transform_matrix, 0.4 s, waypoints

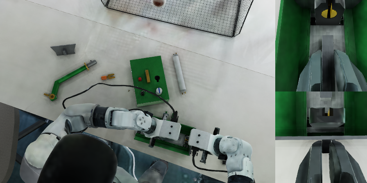R 210 -228 24, -2 50 -87, 100 4 0, 9. L 207 -153 23, 3 -72 -69, -100 -5 1, 12. Camera 83 -81 889, 26 10 -96, 33 -95 -1
right matrix: -0.034 0.999 -0.022 0.210 0.867 0.040 0.496 -0.228 0.497 -0.002 -0.868 0.024; gripper: 0.009
left matrix: 0.036 -0.999 0.028 0.207 -0.693 -0.046 -0.720 -0.153 0.720 0.006 -0.694 0.023; gripper: 0.012

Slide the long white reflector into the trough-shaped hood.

right matrix: -0.032 0.999 -0.020 0.210 0.867 0.038 0.497 -0.228 0.498 -0.001 -0.867 0.024; gripper: 0.000
left matrix: 0.033 -0.999 0.024 0.206 -0.691 -0.040 -0.721 -0.158 0.722 0.008 -0.692 0.023; gripper: 0.000
